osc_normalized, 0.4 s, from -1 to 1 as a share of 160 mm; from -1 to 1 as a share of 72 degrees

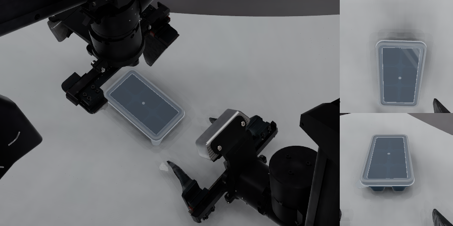R 313 -45 34, 58 73 -36, 78 -62 0, 88. L 374 57 102, 0 0 -100, 79 -61 0, 88. Camera 72 -24 684, 41 3 -91, 7 -100 0

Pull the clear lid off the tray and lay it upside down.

[-0.002, 0.002, 0.001, 0.002, -0.001, 0.002, -1.00, 0.010, -0.096, -0.074, 0.000, -0.002, 0.001, -1.00]
